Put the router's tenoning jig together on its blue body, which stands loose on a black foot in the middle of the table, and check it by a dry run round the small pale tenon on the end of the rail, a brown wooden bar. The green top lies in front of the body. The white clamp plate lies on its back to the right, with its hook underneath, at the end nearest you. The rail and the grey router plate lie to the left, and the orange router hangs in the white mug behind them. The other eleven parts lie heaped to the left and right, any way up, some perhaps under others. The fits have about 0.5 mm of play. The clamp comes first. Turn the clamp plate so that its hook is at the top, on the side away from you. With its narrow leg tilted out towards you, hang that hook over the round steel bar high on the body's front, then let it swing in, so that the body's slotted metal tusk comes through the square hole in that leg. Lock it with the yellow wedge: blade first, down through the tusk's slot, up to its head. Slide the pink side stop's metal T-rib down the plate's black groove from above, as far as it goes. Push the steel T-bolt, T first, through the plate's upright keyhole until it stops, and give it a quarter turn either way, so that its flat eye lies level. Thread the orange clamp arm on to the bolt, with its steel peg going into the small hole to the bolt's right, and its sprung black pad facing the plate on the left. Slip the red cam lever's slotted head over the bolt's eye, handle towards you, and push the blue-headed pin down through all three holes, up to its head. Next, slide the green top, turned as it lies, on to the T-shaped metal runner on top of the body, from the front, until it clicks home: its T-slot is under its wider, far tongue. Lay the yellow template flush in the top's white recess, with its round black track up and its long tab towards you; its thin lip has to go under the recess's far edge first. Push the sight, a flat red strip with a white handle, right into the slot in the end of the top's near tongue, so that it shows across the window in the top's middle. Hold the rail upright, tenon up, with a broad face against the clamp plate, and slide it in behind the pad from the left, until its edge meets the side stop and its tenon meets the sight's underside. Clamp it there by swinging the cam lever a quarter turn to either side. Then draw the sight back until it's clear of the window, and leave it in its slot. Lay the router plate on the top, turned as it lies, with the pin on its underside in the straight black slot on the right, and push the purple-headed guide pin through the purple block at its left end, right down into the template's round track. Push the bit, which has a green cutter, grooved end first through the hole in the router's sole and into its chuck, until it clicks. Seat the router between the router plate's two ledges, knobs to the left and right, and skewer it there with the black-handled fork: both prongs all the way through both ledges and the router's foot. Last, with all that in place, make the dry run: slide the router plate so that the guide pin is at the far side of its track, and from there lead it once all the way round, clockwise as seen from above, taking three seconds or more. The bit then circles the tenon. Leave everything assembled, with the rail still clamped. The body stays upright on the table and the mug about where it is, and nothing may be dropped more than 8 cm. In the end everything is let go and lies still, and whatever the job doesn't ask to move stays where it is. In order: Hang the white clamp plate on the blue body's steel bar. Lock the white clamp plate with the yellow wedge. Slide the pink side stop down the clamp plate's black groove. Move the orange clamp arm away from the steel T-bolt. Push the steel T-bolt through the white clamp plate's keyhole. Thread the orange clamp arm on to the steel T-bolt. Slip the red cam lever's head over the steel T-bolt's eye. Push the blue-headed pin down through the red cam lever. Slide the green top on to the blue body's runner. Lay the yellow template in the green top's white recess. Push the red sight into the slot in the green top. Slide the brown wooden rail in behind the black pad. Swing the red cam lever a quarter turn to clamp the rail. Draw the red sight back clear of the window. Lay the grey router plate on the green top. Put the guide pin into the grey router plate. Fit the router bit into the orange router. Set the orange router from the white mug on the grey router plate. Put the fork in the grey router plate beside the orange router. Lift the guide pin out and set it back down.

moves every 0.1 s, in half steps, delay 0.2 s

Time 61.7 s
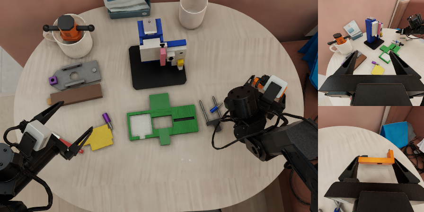C575 R576722326547551572584501445083 L457685296561522576578501438087

R500518498
R500512498
R500504502
hold
hold
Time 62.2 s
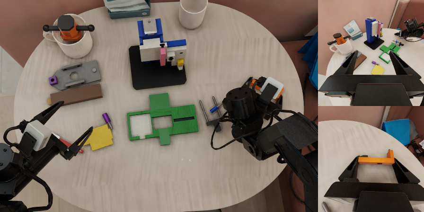C575 R575727326547551572584501446083 L457685296561522576578501438087

hold
R500498500500500498515
R500498500500500498515
R500500500500500500512
hold
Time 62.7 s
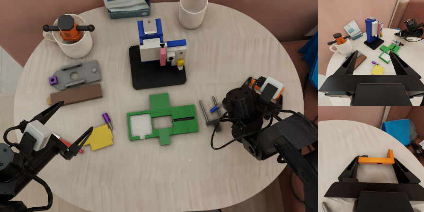C575 R575727326547551573584500446095 L457685296561522576578501438087

hold
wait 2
R493492489
R485484479
R476476470498498504500
R468474466495496508500
